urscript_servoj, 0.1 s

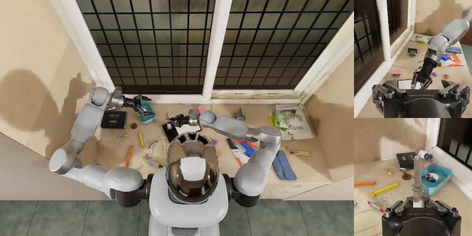R joints -6 56 -60 87 56 -12 -17, 511 110 135, 25 83 -50, 96 -29 0, 20. L joints 22 -22 9 -90 -46 27 71, 490 185 344, 15 -85 -51, -97 -22 8, 102. Camera -151 26 1309, 50 2 -86, 0 -100 -2
servoj([-0.1102, 0.9853, -1.0514, 1.5163, 0.9746, -0.2163, -0.2960]) # right
rq_move(204) # right
servoj([0.3834, -0.3868, 0.1506, -1.5731, -0.8051, 0.4660, 1.2469]) # left
rq_move(0) # left

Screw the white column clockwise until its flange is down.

servoj([-0.1805, 0.9578, -1.0181, 1.6393, 1.0173, -0.2685, -0.0532]) # right
rq_move(217) # right
